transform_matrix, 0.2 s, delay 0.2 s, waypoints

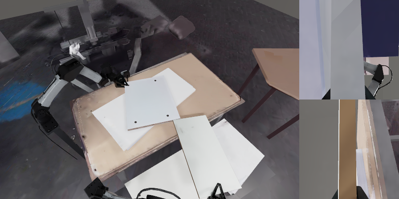R 405 -654 72, 92 39 -1, -3 4 -100, 10. L 516 119 69, 10 -99 0, 1 0 100, 19. Camera 113 -516 873, 42 43 -80, 70 -71 -1
right matrix: 0.391 -0.032 0.920 0.405 -0.919 0.043 0.393 -0.654 -0.052 -0.999 -0.012 0.072; gripper: 0.010
left matrix: 0.994 0.008 0.105 0.516 0.105 0.002 -0.995 0.119 -0.008 1.000 0.002 0.069; gripper: 0.019

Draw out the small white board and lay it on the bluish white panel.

right matrix: 0.376 -0.016 0.926 0.447 -0.926 0.023 0.376 -0.654 -0.028 -1.000 -0.006 0.077; gripper: 0.000
left matrix: 0.972 0.020 0.233 0.513 0.233 0.005 -0.972 0.116 -0.020 1.000 0.000 0.069; gripper: 0.000
